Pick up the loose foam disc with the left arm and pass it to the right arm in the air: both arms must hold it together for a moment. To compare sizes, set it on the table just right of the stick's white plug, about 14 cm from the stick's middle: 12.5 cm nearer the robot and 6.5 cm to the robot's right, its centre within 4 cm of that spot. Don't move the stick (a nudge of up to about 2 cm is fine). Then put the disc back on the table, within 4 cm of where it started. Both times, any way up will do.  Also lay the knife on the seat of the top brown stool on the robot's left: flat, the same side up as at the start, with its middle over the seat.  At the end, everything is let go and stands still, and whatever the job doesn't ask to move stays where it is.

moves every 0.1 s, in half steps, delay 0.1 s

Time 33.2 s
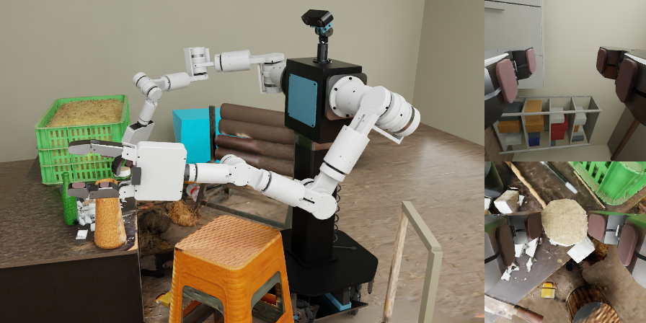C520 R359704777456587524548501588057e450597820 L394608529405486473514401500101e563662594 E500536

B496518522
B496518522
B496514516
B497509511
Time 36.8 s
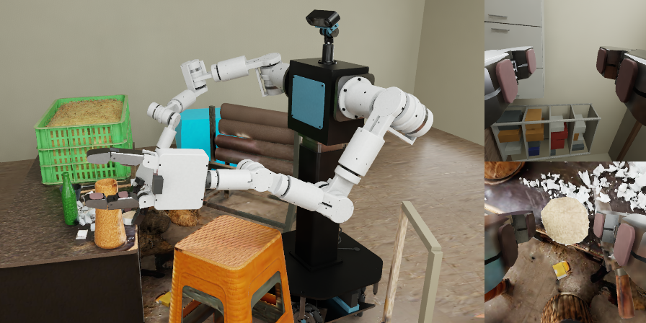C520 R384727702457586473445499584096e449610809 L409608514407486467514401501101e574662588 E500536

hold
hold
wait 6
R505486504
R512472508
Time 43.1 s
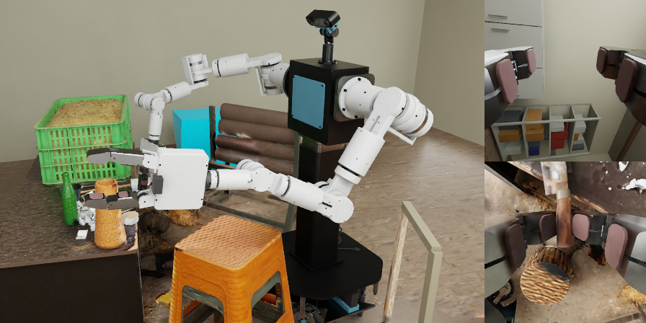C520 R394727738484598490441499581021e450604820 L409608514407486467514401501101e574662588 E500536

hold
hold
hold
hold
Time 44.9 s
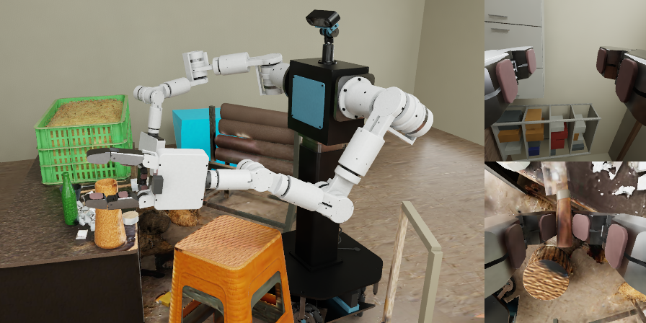C520 R393720738484598490441499581021e450601821 L409608514407486467514401501101e574662588 E500536

R510492507
R518482513
R526474519
R533468523
R541460507499494502500
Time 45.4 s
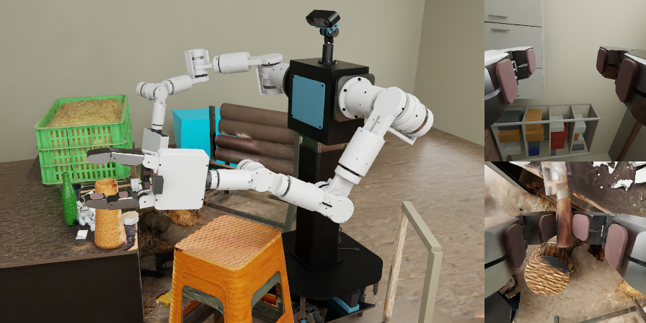C520 R398715740484598490441499581021e451599825 L409608514407486467514401501101e574662588 E500536

R550456489499488502500
R554458462498482499500
R556460440497478501500
R558460422497472501500
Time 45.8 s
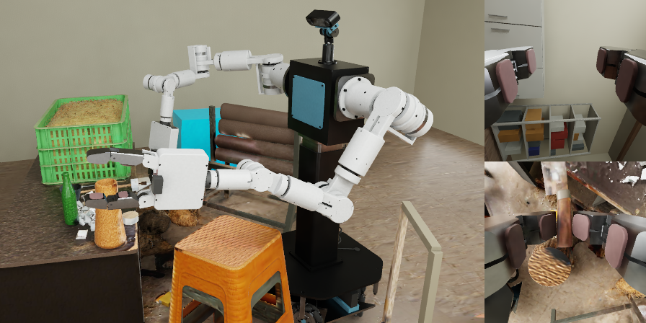C520 R409707737485598488434499575021e451595828 L408608514406486467514401501101e574662588 E500536

R561460412497470501500
R560460409497470501500
R559462411499470502500
R559462411499470502500
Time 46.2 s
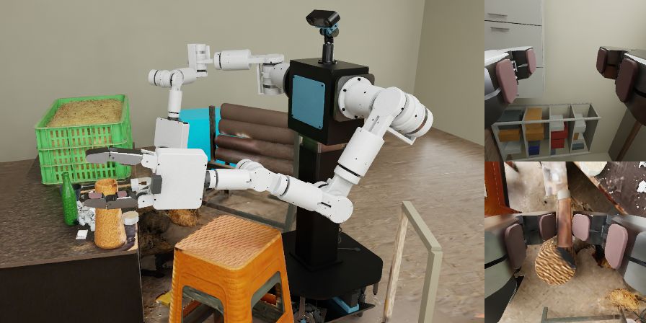C520 R421699720488598483420500559021e450593819 L408608515406486468514401500101e574662588 E500536

R561462410497470501500
R559462411497472501500
R560462409497470501500
R561464410497470501500
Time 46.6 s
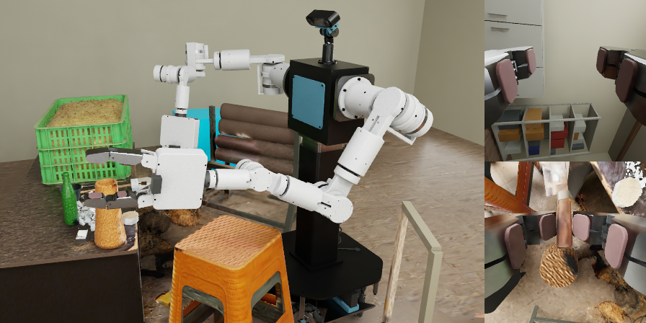C520 R434691701491598480408500540021e448590805 L408608515406486468514401500101e574662588 E500536

R561464410497472501500
R564466409497472501500
R564472409500474500500
R566480410500478500500
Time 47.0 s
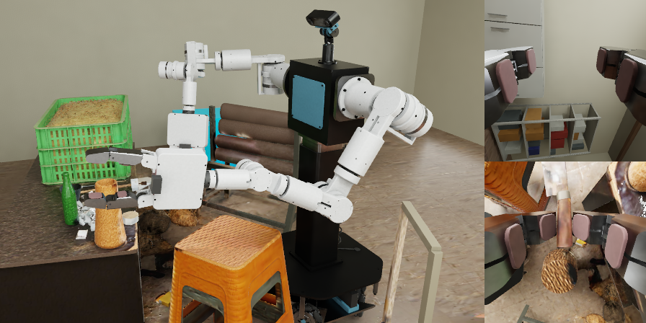C520 R447683682495597477402500520021e449589788 L408608515406486468514401500101e574662588 E500536

R569486407497482501500
R571494408497484501500
R571500408500486500500
R572504410500486500500
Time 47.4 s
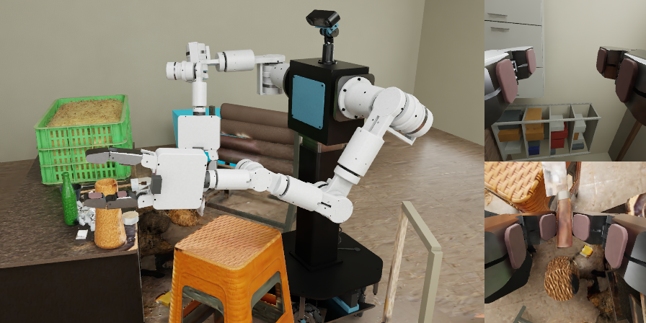C520 R461681663499597476400500507021e455588769 L408608515406486468514401500101e574662588 E500536

R575504409500488500500
R571506412500488500500
R570506414498488499500
R564514422498490499500
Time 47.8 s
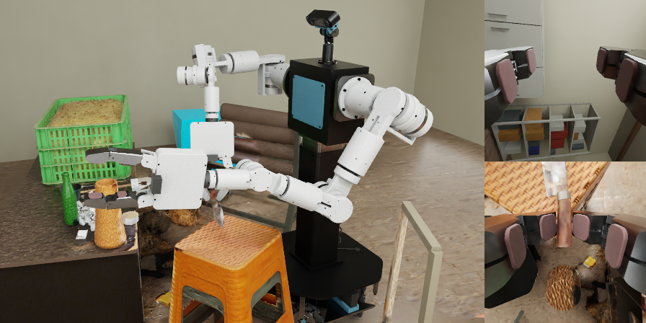C520 R475682643501597476400500498021e464588751 L408608514406486468514401500101e574662588 E500536

R554522433500490500500
R540538455500494500500
R526552473
R511552490
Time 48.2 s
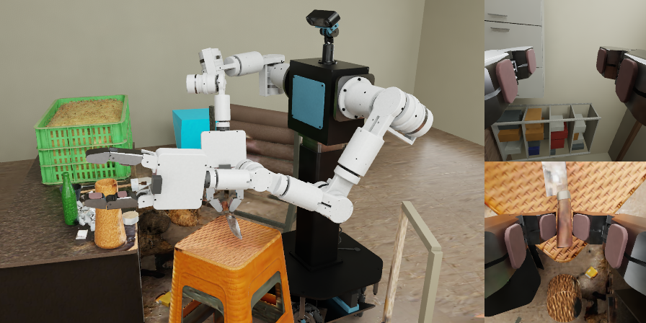C520 R486687630502597474400500492021e473590739 L408608514406486467514401500101e574662588 E500536

R505544498
R502532501
R502524501
R502510501500498500508
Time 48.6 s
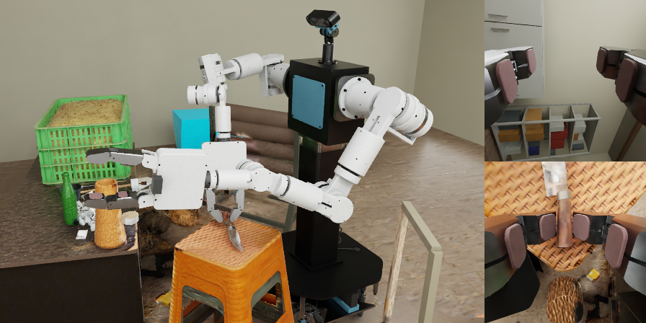C520 R486696630502597475400500492021e474595739 L408608514406486467514401500101e574662588 E500536

R502498501500498500508
R500494500500500500509e501508498
R500494500500500500510e503510499
R504496497500500500514
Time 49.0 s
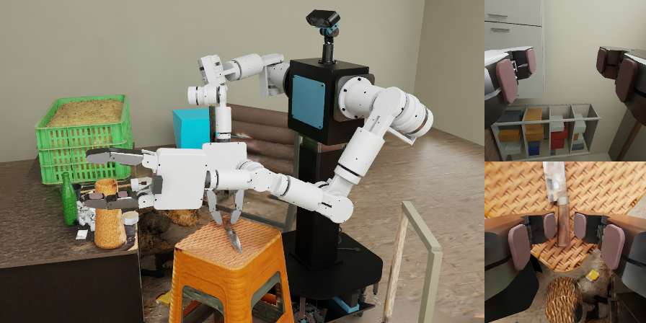C520 R486696629502597475400500491032e474596738 L408608514406486467514401500101e574662588 E500536

R501496498500500500519
hold
hold
hold
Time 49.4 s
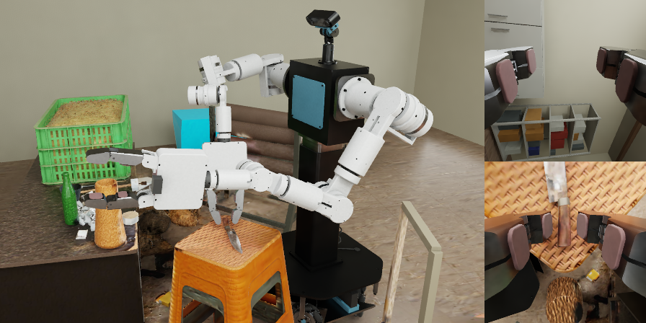C520 R486695629502597475400500492046e474596738 L408608514406486467514401500101e574662588 E500536

hold
hold
hold
hold
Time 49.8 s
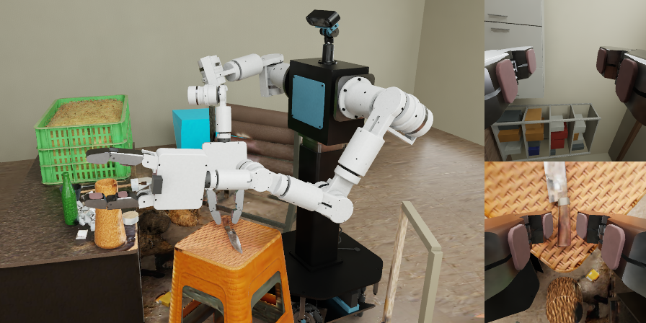C520 R486695629502597475400500492046e474596738 L408608514406486467514401500101e574662588 E500536

hold
hold
hold
R499488506500500500540
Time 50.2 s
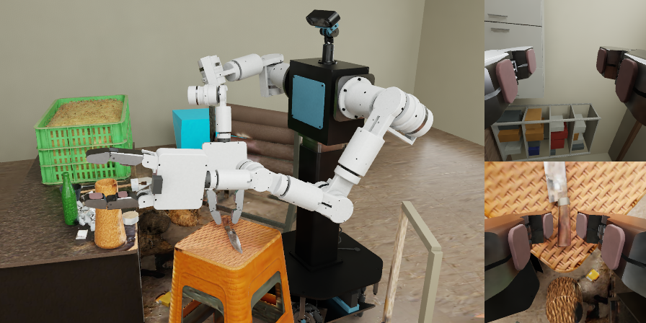C520 R486695629502597475400500491046e474596738 L408608514406486467514401500101e574662588 E500536

R497478512500500500540
R495466515500500500529
R495458520500500500517
R493448523500500500506
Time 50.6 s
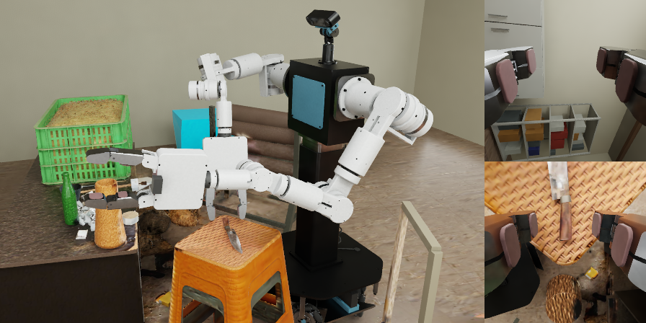C520 R486690632502597475400499490097e473594740 L408608514406486467514401500101e574662588 E500536

R491442527
R490446524
R492454521
R494464517
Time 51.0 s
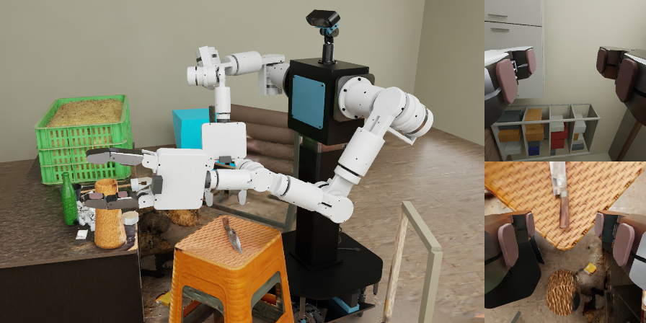C520 R485679637502597475400499490101e469588743 L408608514406486467514401500101e574662588 E500536

R496470513
R497484507
R497496501
hold
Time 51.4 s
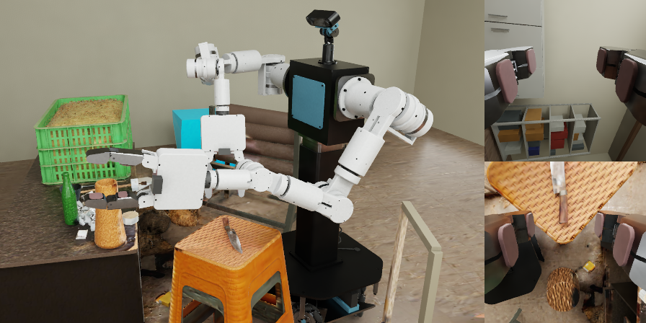C520 R485674640502597475400499490101e468585745 L408608514406486467514401500101e574662588 E500536

hold
hold
hold
hold
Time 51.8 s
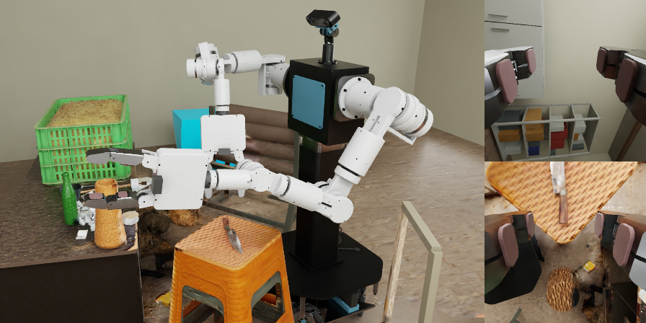C520 R484674640502597475400499490101e468585745 L408608514406486467514401500101e574662588 E500536

hold
hold
hold
hold
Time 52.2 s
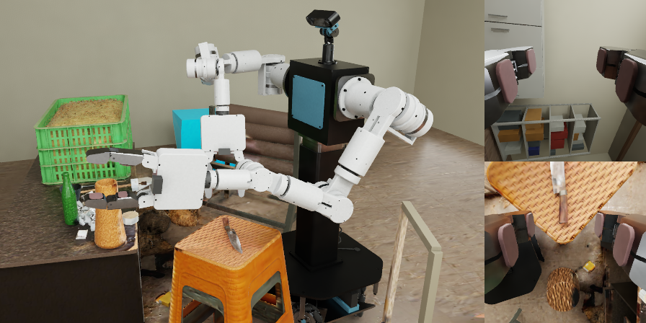C520 R484674640502597475400499490101e468585745 L408608514406486467514401500101e574662588 E500536

hold
hold
hold
hold
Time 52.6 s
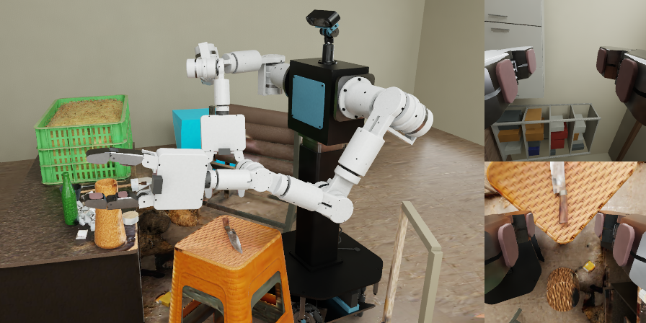C520 R484674640502597475400499490101e468585745 L408608514406486467514401500101e574662588 E500536

done
